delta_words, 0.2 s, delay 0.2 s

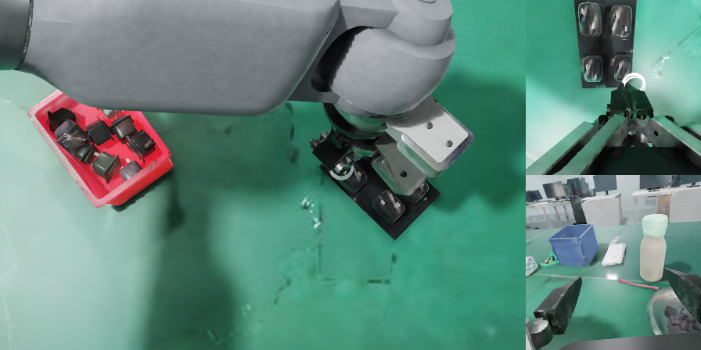R 313 657 268, -23 26 94, 97 1 24, 88. L 67 790 215, 1 100 -1, -72 0 -70, 3. Camera 856, -3 97 24, 100 3 0

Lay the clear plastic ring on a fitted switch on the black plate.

L right 12 down 5 near 3 tipaway 0 close 3
